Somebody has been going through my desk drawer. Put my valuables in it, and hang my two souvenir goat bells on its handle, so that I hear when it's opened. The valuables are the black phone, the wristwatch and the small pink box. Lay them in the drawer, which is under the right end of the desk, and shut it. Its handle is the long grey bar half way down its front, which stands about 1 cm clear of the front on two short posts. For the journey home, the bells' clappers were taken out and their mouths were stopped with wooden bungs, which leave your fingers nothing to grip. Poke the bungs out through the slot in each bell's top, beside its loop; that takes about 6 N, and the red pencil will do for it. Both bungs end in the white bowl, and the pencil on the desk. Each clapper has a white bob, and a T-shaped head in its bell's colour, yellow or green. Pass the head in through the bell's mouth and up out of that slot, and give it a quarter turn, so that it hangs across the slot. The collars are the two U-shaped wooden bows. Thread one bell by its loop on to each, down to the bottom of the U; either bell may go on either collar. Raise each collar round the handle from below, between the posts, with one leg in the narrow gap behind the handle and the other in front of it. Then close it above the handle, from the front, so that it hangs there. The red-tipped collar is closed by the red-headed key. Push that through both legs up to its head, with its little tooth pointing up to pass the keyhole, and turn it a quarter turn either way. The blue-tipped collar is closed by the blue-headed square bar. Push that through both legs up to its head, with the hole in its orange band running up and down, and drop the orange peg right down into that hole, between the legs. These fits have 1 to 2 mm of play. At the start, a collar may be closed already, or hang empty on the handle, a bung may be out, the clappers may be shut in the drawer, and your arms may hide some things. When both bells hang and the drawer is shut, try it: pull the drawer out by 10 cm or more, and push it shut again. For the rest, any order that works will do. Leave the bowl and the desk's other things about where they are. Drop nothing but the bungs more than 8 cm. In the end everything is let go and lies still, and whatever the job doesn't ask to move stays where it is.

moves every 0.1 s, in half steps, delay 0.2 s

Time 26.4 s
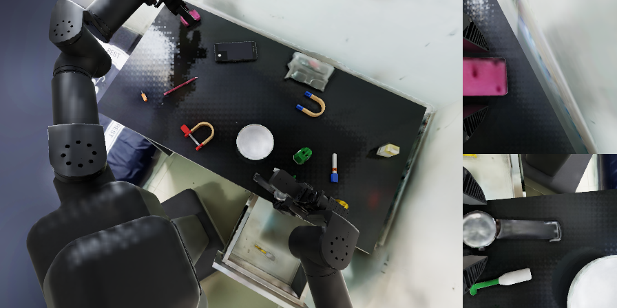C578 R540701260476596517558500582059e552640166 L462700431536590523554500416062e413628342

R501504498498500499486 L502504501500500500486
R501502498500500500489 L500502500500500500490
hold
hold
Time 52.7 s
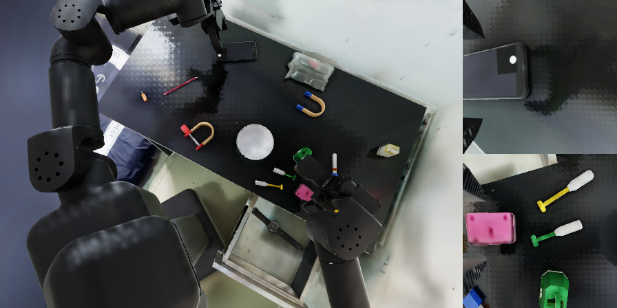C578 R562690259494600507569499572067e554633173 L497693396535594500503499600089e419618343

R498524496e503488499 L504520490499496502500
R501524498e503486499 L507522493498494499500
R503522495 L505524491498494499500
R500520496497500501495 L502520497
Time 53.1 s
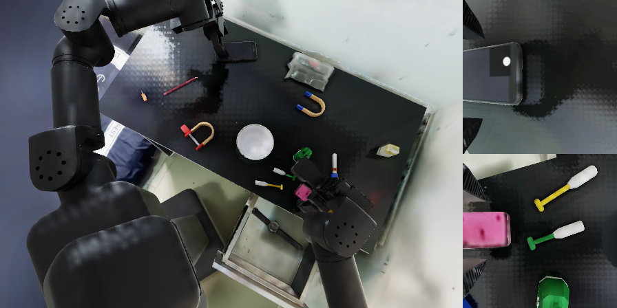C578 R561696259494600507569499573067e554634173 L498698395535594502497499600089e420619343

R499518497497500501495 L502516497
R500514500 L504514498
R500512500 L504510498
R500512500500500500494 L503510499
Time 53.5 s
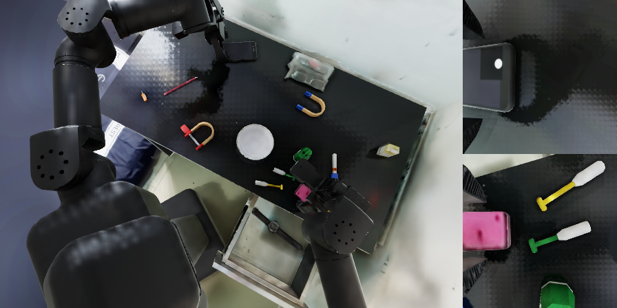C578 R561699258494600506569500573063e554634173 L498702394535594502495499600089e421620343

R499514502500498500495e502494501 L503512499
R499514502e502492501 L504512498
R503506499500500500485 L502508497499498502481
R500502500500500500485 L501502498499498502481
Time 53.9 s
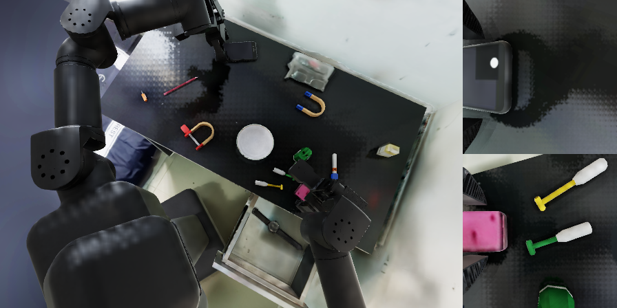C578 R561702258494600506568500573059e554634173 L499704394535594502495499600089e421621343

R500500500500500500489 L500500500500500500484
R500500500500500500495 L501502498500500500493
L501502498500500500493
L501502498500500500492
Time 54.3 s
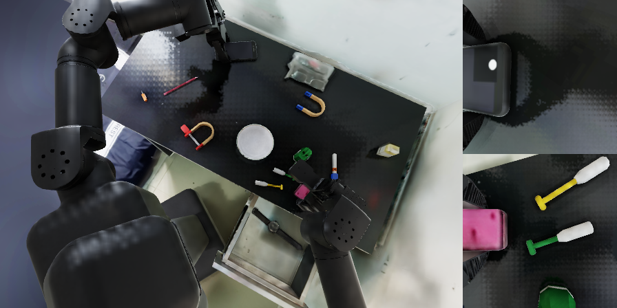C578 R561702258494600506568500573047e554634173 L499704394534594503494499600078e422621343

hold
R500500500500500500460 L501502498498500499460
R500500500500502500460
R500500500500500500460
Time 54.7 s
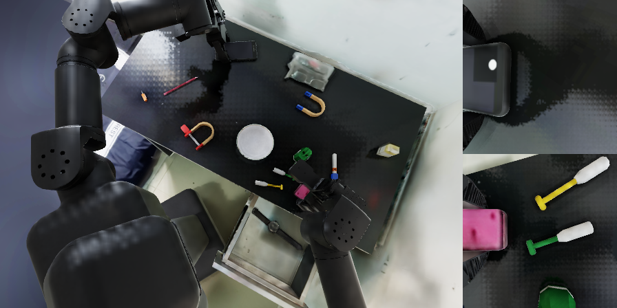C578 R561702258494600506568500573047e554634173 L499704395534594503494499600078e422621343

hold
hold
hold
hold
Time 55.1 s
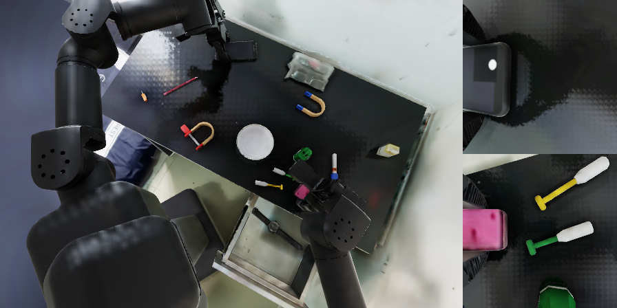C578 R561702258494600506568500573046e554634173 L499704395535594503494499600078e422621343

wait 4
R501472498 L499478497
R501444498 L499456497
R484428495499490497490 L504438505
R466430486498478496490 L506436506
R443444463489460491490 L506458506
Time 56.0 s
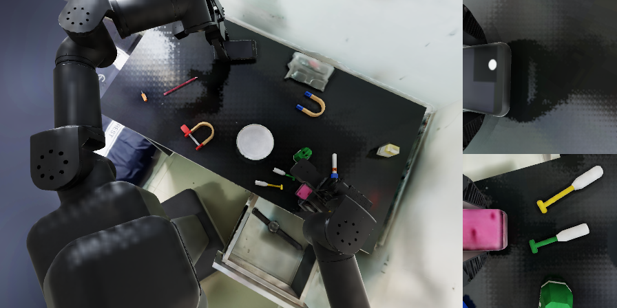C578 R560695258494600505567500574046e554630172 L498700394534594501494501600078e421620343

R429456440482446487490e506430475 L505480503
R449472410476450485490e502424459 L501494503
R483482386473458483490 L502494504
R511498375477476491490 L504492505
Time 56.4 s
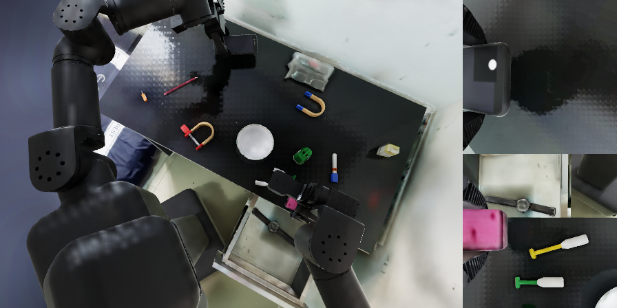C578 R549685248500600495542505591046e555620167 L498694394534594501494501600078e421618343

R527506376485490498490 L504492505
R530518375494506506490e471484383 L504494505
R523528378502514513490e459494376 L504494505
R509540381508520517490 L503494502
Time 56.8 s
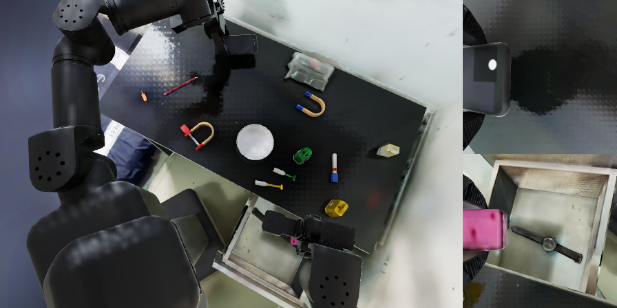C578 R552685223506598482529516594046e552614149 L498694394534594502494501600078e421618343

R494552384514526523490 L503494502
R484566415514522520490 L503494502
R484578446511518513490 L502494504
R482586475503508507490 L502494504
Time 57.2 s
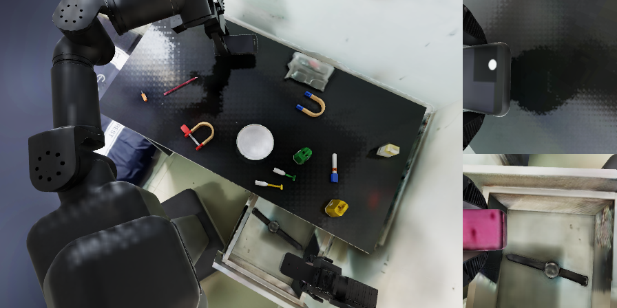C578 R554694200492599490541513590046e542616125 L499694394534594502494500600078e421618343

R487592490 L502494504
R488594500 L502494504
R492594498 L502494504
R496594495e512538522 L502494504
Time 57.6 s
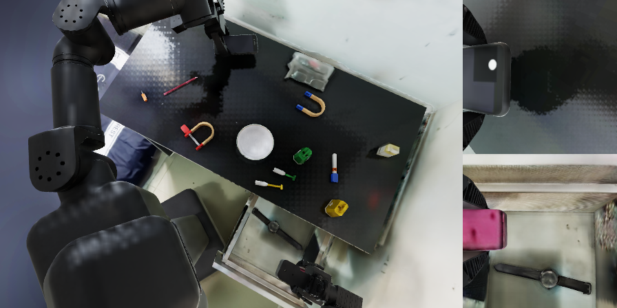C578 R551711196488599494545511589046e539621121 L499694394534594502494500600078e421618343

R502594492e511542521 L503494502
R504594493
R507592493
R502586492
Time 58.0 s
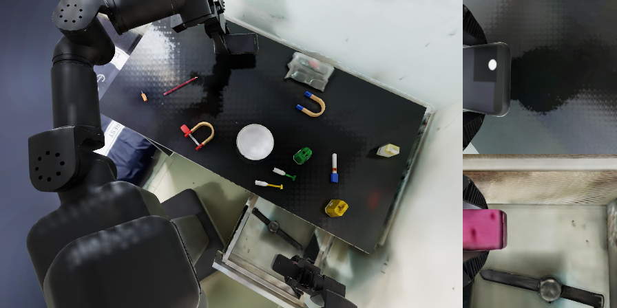C578 R552730195488599494545511589046e542628126 L499693394535594502494500600078e421618343

R500578493
R499568494
R499564494
R499546497e499530513
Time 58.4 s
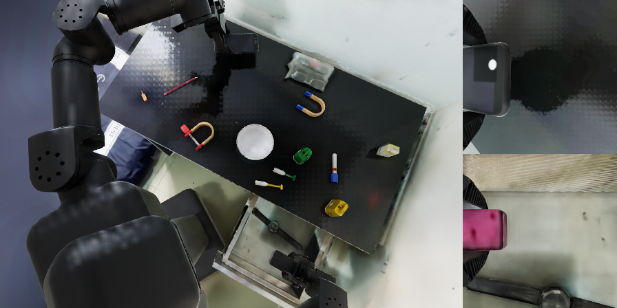C578 R553747195487599494545512588046e544634131 L499693394535594502494500600078e421618343

R498530496e497524505
R499520502
R501516503
R501508503
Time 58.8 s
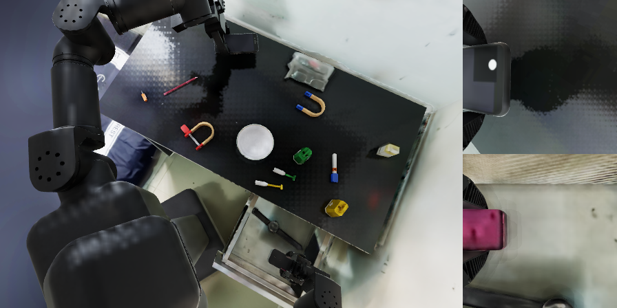C578 R552755194487599493545512588046e544639134 L499693394535594502494500600078e421618343

hold
hold
hold
hold
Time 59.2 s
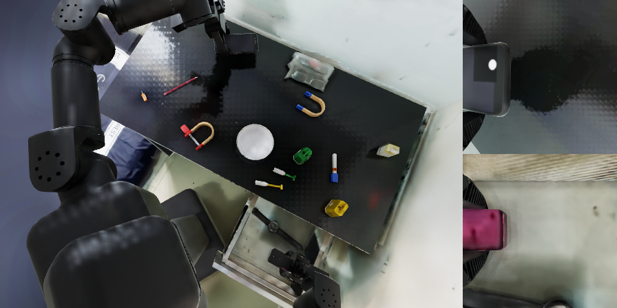C578 R552757194487599493545512588046e544640135 L499693394535594502494500600078e421618343

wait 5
R500502500500500500514
R500500500500500500512
R500500500500500500510
R500500500500500500505
hold
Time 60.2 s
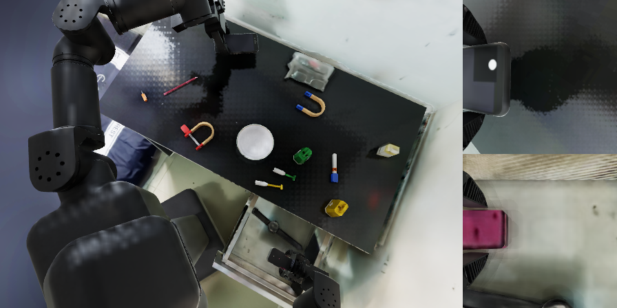C578 R552757195487599493545512588054e544640135 L499693394535594502494500600078e421618343

hold
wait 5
R502460504
R505422508
R503396514
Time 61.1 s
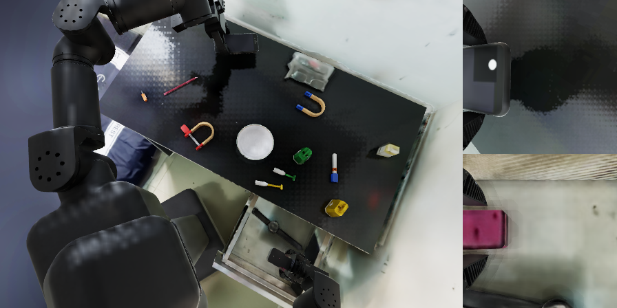C578 R552756194487599492545513588057e544639134 L499693394535594502494500600078e421618343

R496390510
R489378507 L517486449500508500490
R483370504 L536470400500516500490
R492368502e472470454 L551458374500522500490
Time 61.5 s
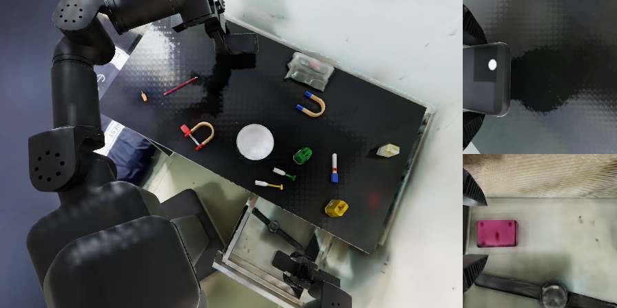C578 R552735195487599492545513588057e542631128 L499693393534594502494500600078e421617343

R502368501e473474460 L547458377500522500490
R506374509504500500500 L547460377500522500490
R511378516 L547460377501522498490
R510402556508502502507 L547462377501522498490
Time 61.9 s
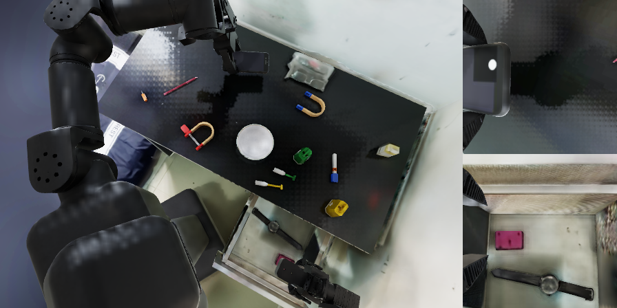C578 R551706195486599493546513588057e539624121 L509685366533594497509500600078e421615343

R505424595511504505507 L545466377500520500490
R504438613512504507511 L546472376500520500490
R505444618512506507508 L546478376498522499490
R506446621512506507512 L544486375498522499490
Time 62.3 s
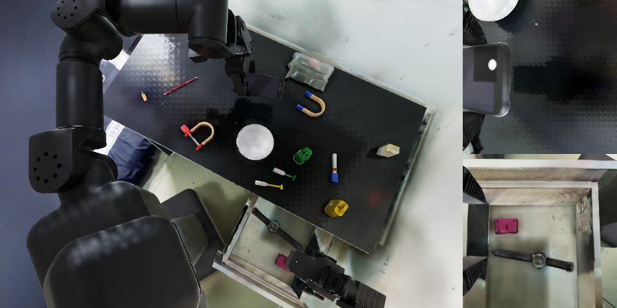C578 R552690208482598498547510588063e543621126 L517678343533594493522499598078e428613343

R503444621514504508509 L543490376500520500490
R503444621514506508512 L542496373500522500490
R503446621511506509508 L544500375500520500490e575472478
R503446621511506509512 L545502373499520502490e577466470
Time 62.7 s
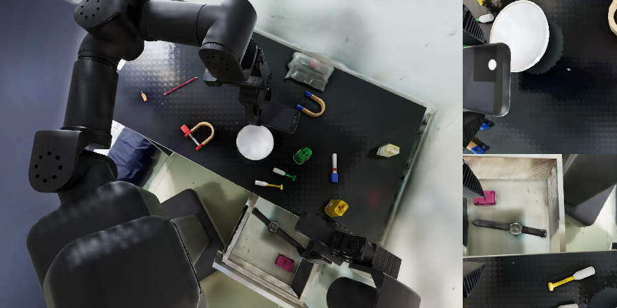C578 R552679233476597508550506586075e552620145 L527675317532594488536499593078e441611341

R504444620513508510509 L545502380502520501490
R504444620514508508512 L544502379500520500490
R503444621514506508509 L543502376499520502490
R501466571509504505506 L525502429500510500490
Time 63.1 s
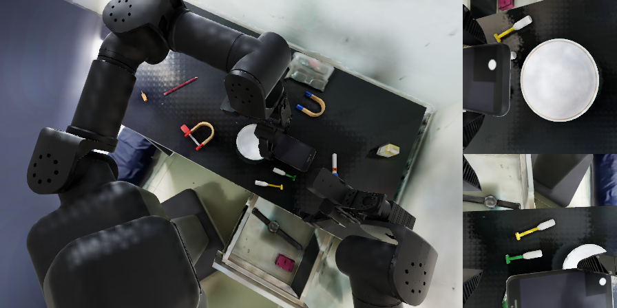C578 R552668259470594517554502584087e555618164 L536675291530594484550499587078e457606335

R502488520 L508502479
L500502504
hold
hold
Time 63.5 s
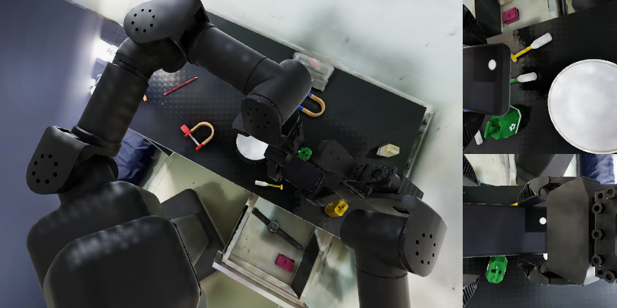C578 R552663271468592522555499583094e555618175 L541675279529594482555499583078e466605329

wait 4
R500518500
R500534500
R497530498
R496526500
R496526502
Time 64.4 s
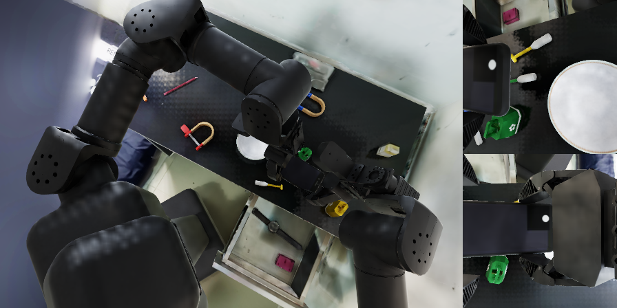C578 R552666271468592523556499583094e555619174 L541675279529594482555499583078e466605329

R496528500
R494522499497500501500
R494518501
R494516501
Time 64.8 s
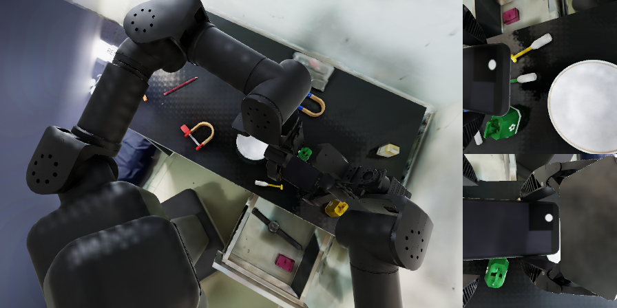C578 R552670271468592523556500583094e555621174 L541675279529594482555499583078e466605329

R494514501
R496514500500498500480
R494514501500498500480e501496498
R496514500500500500483e500496500
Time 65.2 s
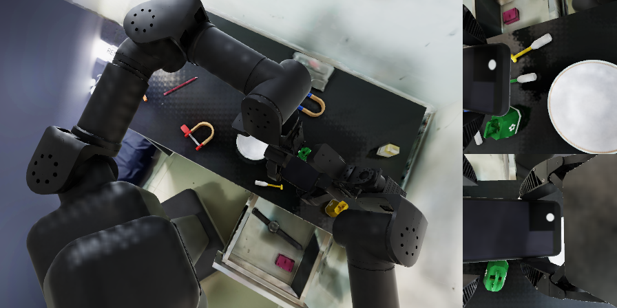C578 R552673271468592522557500582093e555622174 L541675279529594482555499583078e466605329

R500508500498500499460
R501504498498500499460
R501504498500500500460
R501504498500500500460
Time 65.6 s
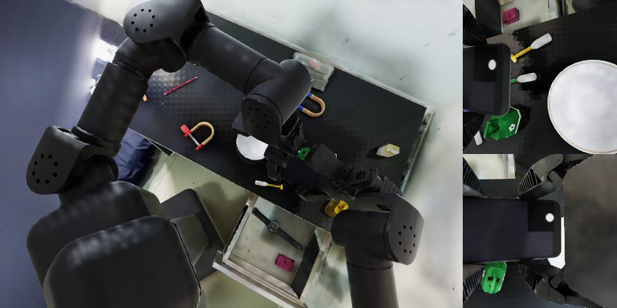C578 R551674272468592522556500583078e555622174 L541675279529594482555499583078e466605329

R501504498
R501504498
R501504498
R501504498
R500504500
R500504500
R501504498
R501504498
R500504500
hold
R501504498
L500500500500502500516
L500500500500502500516
L500500500500500500514
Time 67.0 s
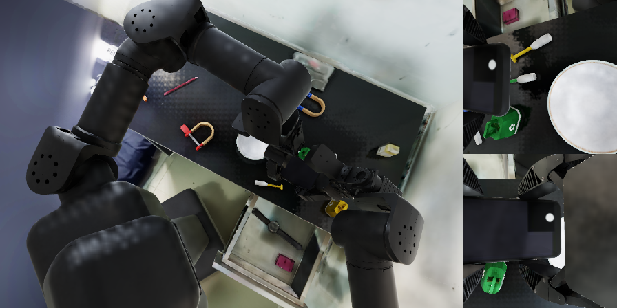C578 R551674272468592522556500583078e555622174 L541675279529594481555499583078e466605329

L497504501501500503507
L497504501
L497504501
L499506502
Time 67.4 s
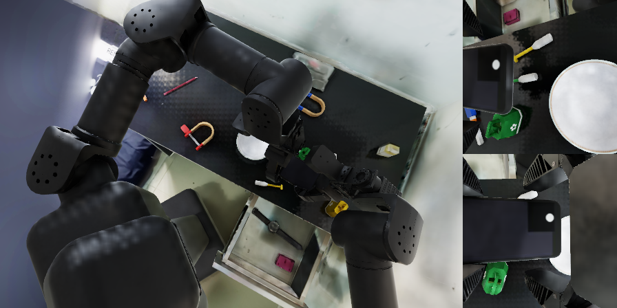C578 R551675271468592522557500582078e555622174 L541674278529594481556500583093e466605329

L499506502
L498506503
L496506502
L497506501
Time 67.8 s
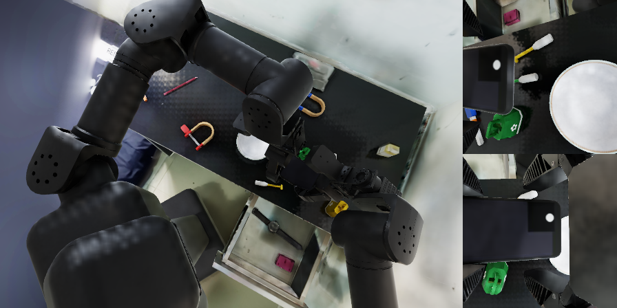C578 R551675271468592522557500582078e555622174 L541674278529594481556500583093e466604329

L497506501
L497506501
L485470509
L473434517
L454450528501480506492
L436490536501464514492e448454515
R485520451497498501490 L416530549500450523482e438464521
R471540402496496502490 L407544553500442526486
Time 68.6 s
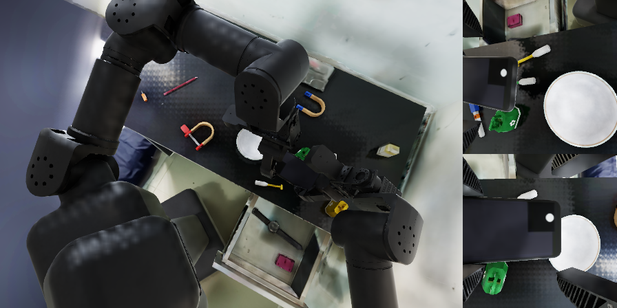C578 R551675271468592522557500582078e555622170 L532666282526595483544504590089e459597331

R466554376495496504490 L400554556501440529479
R461554375495494504490 L399554550501442529485
R460552377492494505490 L398552548499442528479
R463554377492496505490e464524394 L397552545498442529486e418540530
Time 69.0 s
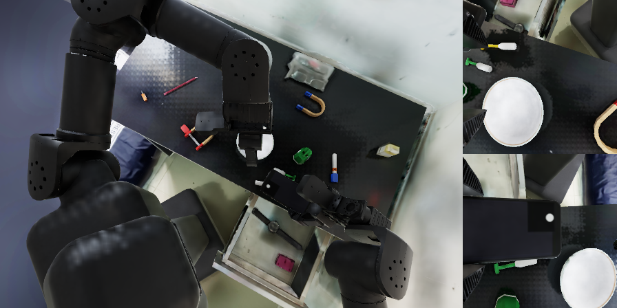C578 R546682252466592520554502584078e554625156 L515673291515598491506509599069e446595336

R463554377495496504490e455524393 L398550543498442529480e413552527
R460552377495496504490 L397552538497440528485
R469556394495496504490 L397552538497440528479
R475564407495496504490 L397550538497442528485
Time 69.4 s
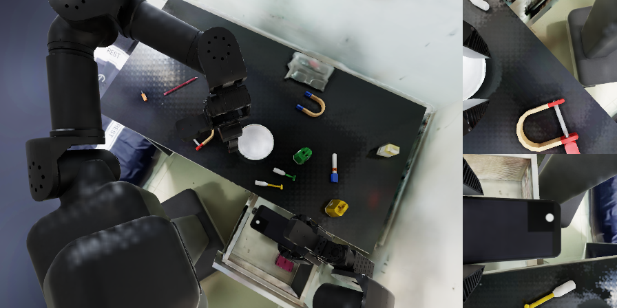C578 R539692227464592515551506586078e547628135 L495682301499600493462506592047e429601341

R493580439 L438530521497468517491
R504590467 L478510501497492505500
R511596481 L497502498
R512598484 L497504498
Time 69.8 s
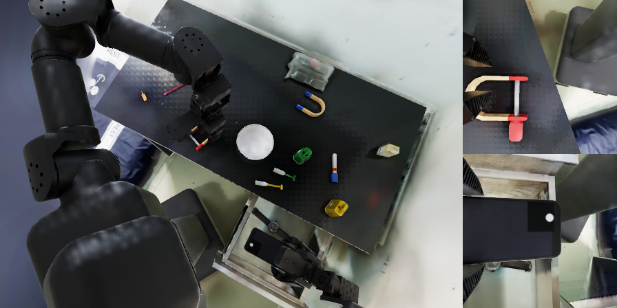C578 R536706212462592512548508587078e540629123 L480689308487599489435500576030e414610342

R504600490e498546515 L497504498
R493600496e497552520 L497504498
R481598505 L496504500
R479598504 L496504500
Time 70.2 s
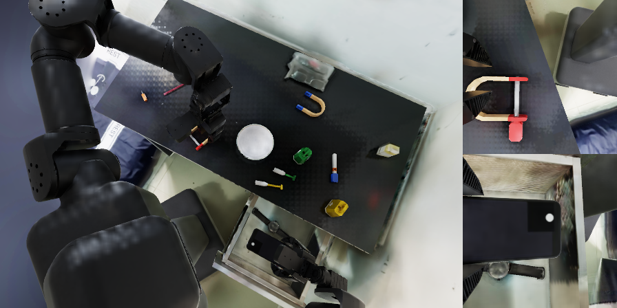C578 R538725211462592512548508587078e540637126 L480689307487599489435500576030e414610342

R479592499 L496502500
R485586498 L497502498
R493580496 L497502498
R495574492 L497502498
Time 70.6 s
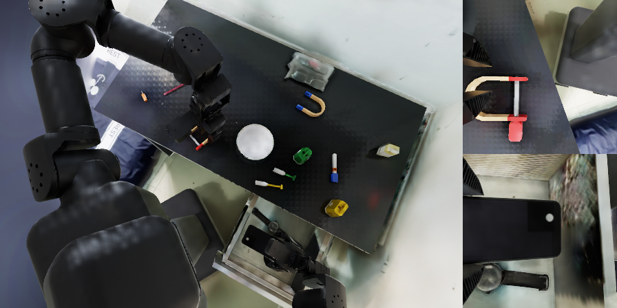C578 R535744213462592512548508587078e540645132 L480689307487599489435500576030e414610342

R498554492 L497502501
R497538493e490526508 L497502501
R500528496e490522505
R498524496
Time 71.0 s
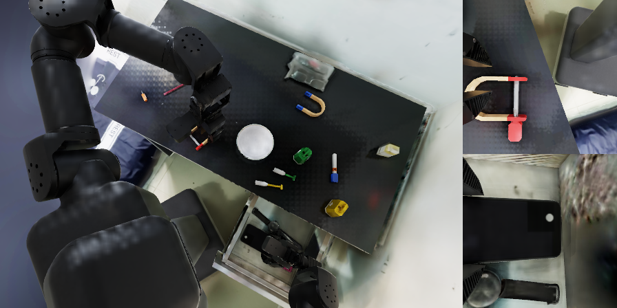C578 R535756213462592512548509587078e540651136 L480689307487599489435500576030e414610342

R499514497
R499506497
R499504497
R499504497
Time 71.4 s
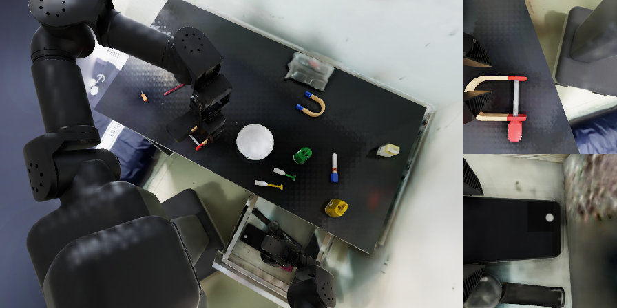C578 R535760212462592512548509587078e539654137 L480690307487598489435500576030e414610342

R498502496
R498502496
R498502496
R498502496500500500514
R499502497500500500509
R499502497499500502507
R500502496
